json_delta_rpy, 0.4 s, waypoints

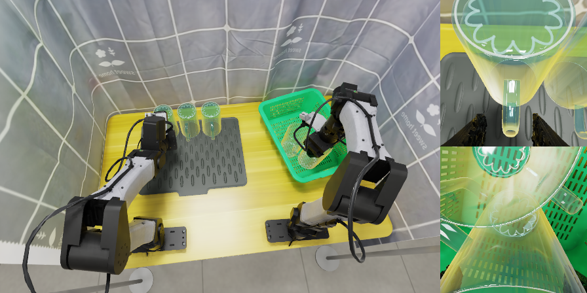R 237 -322 134, 0 -1 -100, 51 -86 1, 74. L 345 197 104, 73 3 -68, 4 -100 1, 36. Camera -93 28 839, 45 -3 -89, -7 -100 0

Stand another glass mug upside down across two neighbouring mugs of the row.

{"right": {"position": {"x": -40.2, "y": 37.9, "z": 77.5}, "rotation": {"roll": 3.5, "pitch": -5.5, "yaw": 4.5}, "grip": 0.64}, "left": {"position": {"x": -59.4, "y": -25.4, "z": 36.3}, "rotation": {"roll": -18.5, "pitch": 13.8, "yaw": 4.1}, "grip": 0.60}}
